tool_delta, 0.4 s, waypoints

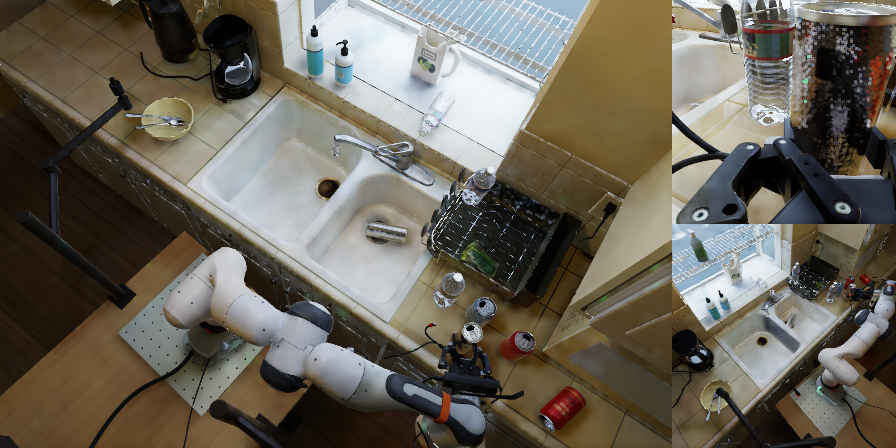R 376 1336 309, 16 22 96, 99 0 -17, 55. Camera 1410, 1 89 45, 100 -1 0

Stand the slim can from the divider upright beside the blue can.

R496500501500500500532
